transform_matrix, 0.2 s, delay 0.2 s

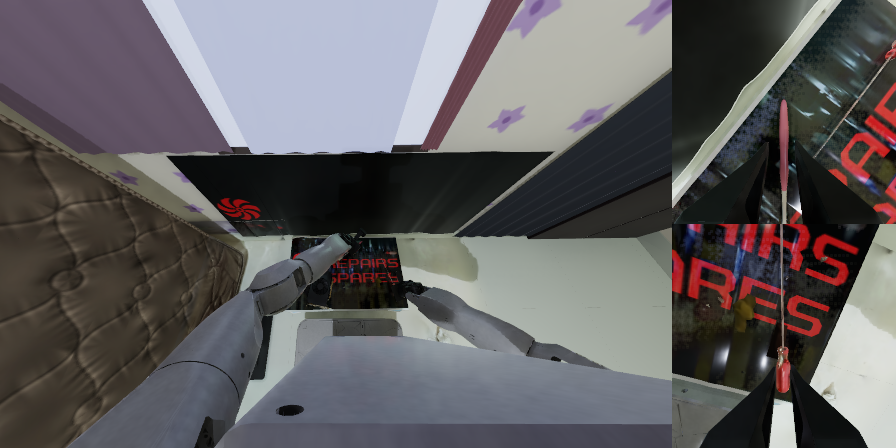R 313 -235 53, 21 6 -98, 33 -94 2, 17. L 556 -40 27, 27 -35 -90, -78 -63 2, 31. Base. Camera 159 62 1027, 47 0 -88, 0 -100 0
right matrix: 0.920 0.330 0.211 0.313 0.325 -0.944 0.057 -0.235 0.218 0.016 -0.976 0.053; gripper: 0.017
left matrix: 0.571 -0.776 0.267 0.556 -0.691 -0.630 -0.355 -0.040 0.444 0.018 -0.896 0.027; gripper: 0.031
base: 0.000 0.000 0.000

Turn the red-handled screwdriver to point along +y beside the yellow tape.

right matrix: 0.921 0.328 0.210 0.313 0.324 -0.945 0.055 -0.237 0.216 0.017 -0.976 0.053; gripper: 0.000
left matrix: 0.571 -0.776 0.268 0.556 -0.691 -0.631 -0.353 -0.040 0.442 0.017 -0.897 0.027; gripper: 0.032
